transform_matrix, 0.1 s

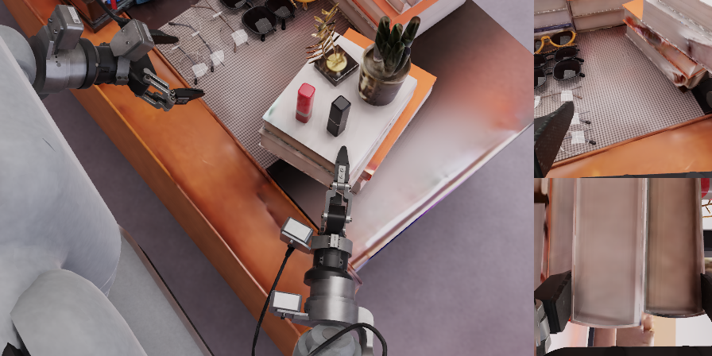R 406 -49 139, 67 75 -1, 0 1 100, 81. L 300 197 168, 79 -15 -59, -16 -99 4, 100. Camera 99 -306 1055, 20 30 -93, 83 -56 0
right matrix: -0.745 0.005 0.667 0.406 0.667 0.013 0.745 -0.049 -0.006 1.000 -0.013 0.139; gripper: 0.081
left matrix: 0.587 -0.159 0.794 0.300 -0.062 -0.987 -0.151 0.197 0.807 0.040 -0.589 0.168; gripper: 0.100

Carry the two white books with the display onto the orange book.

right matrix: -0.731 0.005 0.683 0.417 0.683 0.003 0.731 -0.055 0.001 1.000 -0.005 0.136; gripper: 0.039
